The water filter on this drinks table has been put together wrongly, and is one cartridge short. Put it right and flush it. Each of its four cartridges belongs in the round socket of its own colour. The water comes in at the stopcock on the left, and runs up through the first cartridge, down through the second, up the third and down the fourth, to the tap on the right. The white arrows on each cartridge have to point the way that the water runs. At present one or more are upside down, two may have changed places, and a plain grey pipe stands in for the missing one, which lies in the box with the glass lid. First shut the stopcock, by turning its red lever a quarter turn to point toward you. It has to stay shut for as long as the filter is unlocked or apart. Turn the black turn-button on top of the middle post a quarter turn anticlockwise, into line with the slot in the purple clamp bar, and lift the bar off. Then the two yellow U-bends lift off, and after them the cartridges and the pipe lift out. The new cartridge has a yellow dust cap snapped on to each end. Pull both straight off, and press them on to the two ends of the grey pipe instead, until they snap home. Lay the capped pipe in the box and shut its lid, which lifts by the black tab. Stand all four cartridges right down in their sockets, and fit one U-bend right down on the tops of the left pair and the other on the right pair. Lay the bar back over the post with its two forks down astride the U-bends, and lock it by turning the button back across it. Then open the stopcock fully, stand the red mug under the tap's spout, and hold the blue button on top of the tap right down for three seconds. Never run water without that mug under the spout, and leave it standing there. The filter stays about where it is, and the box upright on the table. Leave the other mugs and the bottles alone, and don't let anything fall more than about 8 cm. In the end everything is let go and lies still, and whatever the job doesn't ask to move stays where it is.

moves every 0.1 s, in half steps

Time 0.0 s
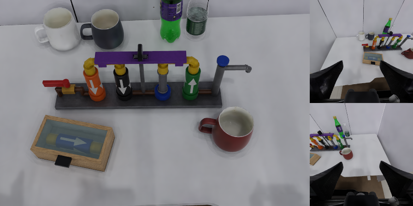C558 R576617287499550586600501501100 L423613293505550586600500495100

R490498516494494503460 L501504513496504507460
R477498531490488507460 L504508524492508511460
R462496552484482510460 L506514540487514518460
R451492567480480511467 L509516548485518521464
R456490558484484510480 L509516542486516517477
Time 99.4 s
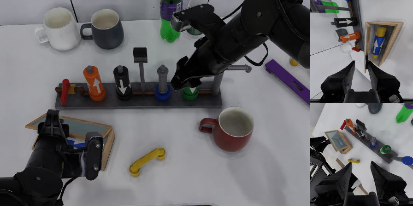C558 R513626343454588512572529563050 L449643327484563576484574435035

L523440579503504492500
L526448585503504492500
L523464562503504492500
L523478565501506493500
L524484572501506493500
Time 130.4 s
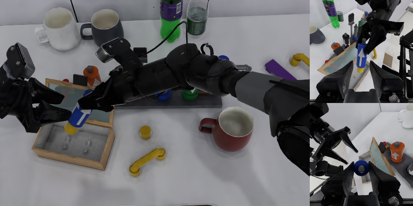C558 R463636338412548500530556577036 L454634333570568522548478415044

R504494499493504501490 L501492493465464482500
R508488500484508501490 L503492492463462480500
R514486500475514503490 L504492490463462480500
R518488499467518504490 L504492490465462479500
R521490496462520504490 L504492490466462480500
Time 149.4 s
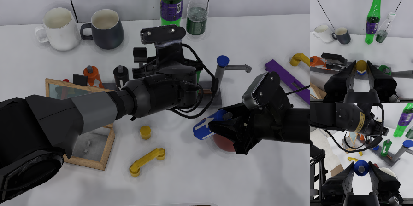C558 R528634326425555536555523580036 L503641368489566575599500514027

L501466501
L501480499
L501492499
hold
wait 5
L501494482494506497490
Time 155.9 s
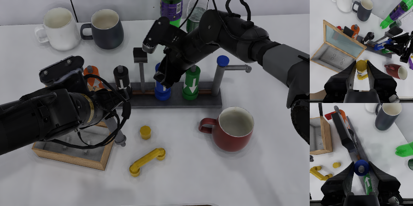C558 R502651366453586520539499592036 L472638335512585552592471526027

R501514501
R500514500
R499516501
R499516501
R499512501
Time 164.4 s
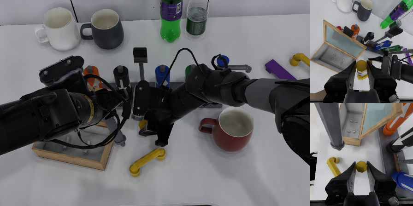C558 R491667338443582501504501600027 L472638335512585552592471526027

R501488501
R501488501
R500490503
R500494500
hold
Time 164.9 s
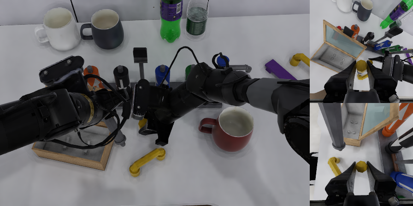C558 R491666338443582502503500600027 L472638335512585552592471526027

hold
hold
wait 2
R508496500496508501490
R514490500492516503490
R521484496483526506490
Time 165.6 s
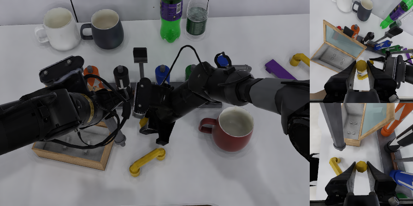C558 R492664338442582503507502600027 L472638335512585552592471526027

R527482496477534509490
R528478494473538510490
R528476494472540511490
R530472493472542511490
R530472493472542511490
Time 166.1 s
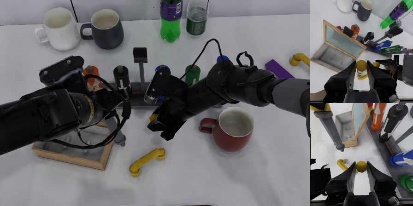C558 R498659337439579505532519593027 L472638335512585552592471526027

R528470494470542513490
R528470494470542513490
R527470493470542513490
R528470491470540513490
R528470491469540514490 L506498500497496492490
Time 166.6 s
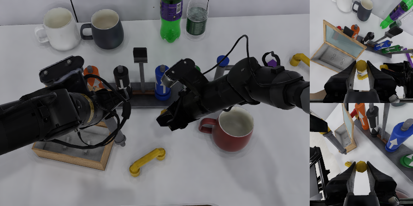C558 R504652336435575509554538575027 L472638335512585552592471526027

R527470493470540516490 L511498500493494484490
R527468493470540516490 L520494500489490475490
R527468493470540516490 L525490500487488468490
R527468493469540517490 L531484503486484460490
R527470493470540518490 L534480506486482458490
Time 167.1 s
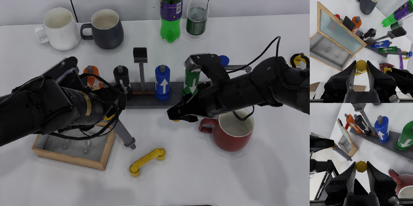C558 R509644335431571514567556548027 L474639334522587544583460538027

R527470493470538518490 L535476507484480456490
R527468493470538518490 L535476507484480456490
R527468493470538518490 L535476507486480458490
R527468493470538521490 L535476507486478458490
R525468494470538521490 L534476508484478459490
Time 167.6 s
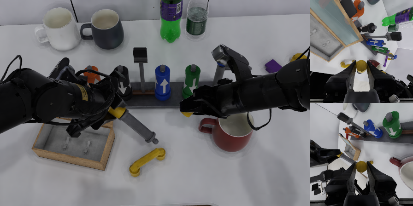C558 R515637334427565521568571518028 L480637334540584537562446556027

R525468494470538521490 L534478508483478460490
R525468494472536523490 L533482507481478462490
R527468493472536523490 L534484508480476460490
R527470493470536524490 L531486508479476462490
R525468494472536526490 L530488507477476463490
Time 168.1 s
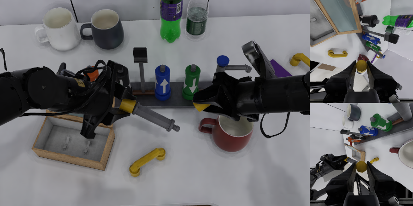C558 R521630333425559529558580487028 L486633334556576533537442573027

R525468494472536526490 L528492506476476465490
R525468494473536527490 L528494503476476465490
R525470494473534527490 L527496504474478466490
R524472496476532524490 L524496504477480469490
R517480497482524518490 L518496504482484476490
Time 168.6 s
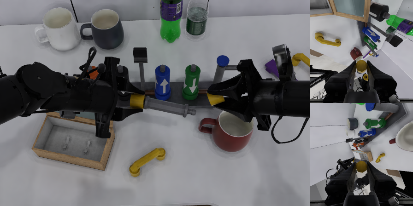C558 R526623332424552538539584462028 L491632335567567531511449586027

R514484497486520517490 L517498500482486479490
R511488497487516516490 L517498500483488480490
R511488497489516514490 L518500499483488480490
R507490499492512511490 L513500499487492484490
R507492499492512511490 L514500500486492483490
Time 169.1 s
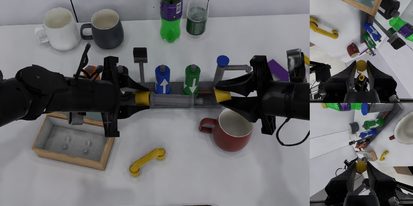C558 R528620331424549543527584453028 L494631336572561532497457590027

R508492500492512511490 L516498499483490480490
R506494500492508509490 L518498496482490479490
R503498500494506506490 L517498494484492482490
L513500496489496489490
L508500494493500493490
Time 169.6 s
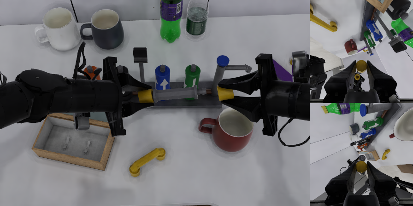C558 R529618331424547544522583449028 L496631336576557532487465593027

L506500494496502496490
L506500494496504496490
L507502493
L506500494
hold
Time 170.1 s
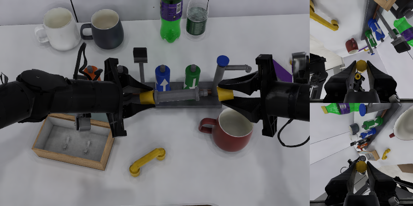C558 R529619331424547544521583448028 L496631335577556530487467594027

hold
hold
hold
hold
R500510508501504501490
R499520513503508503490
